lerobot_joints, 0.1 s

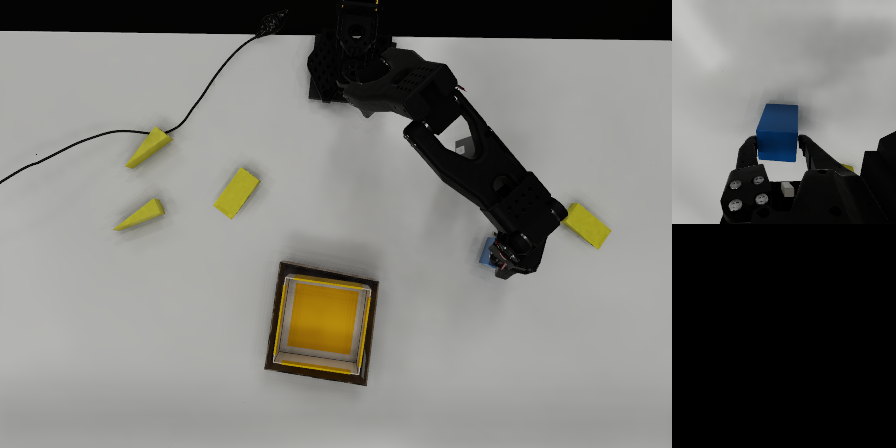R joints -49 27 -17 70 -58, 181 201 44, 12 14 -98, -97 21 -9, 35. Camera 184 -2 738, -2 0 -100, -11 99 1
{"j1.pos": -49.0, "j2.pos": 26.9, "j3.pos": -17.3, "j4.pos": 70.0, "j5.pos": -58.2, "grip.pos": 31}

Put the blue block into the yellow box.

{"j1.pos": -49.0, "j2.pos": 26.9, "j3.pos": -17.3, "j4.pos": 70.0, "j5.pos": -58.2, "grip.pos": 24}
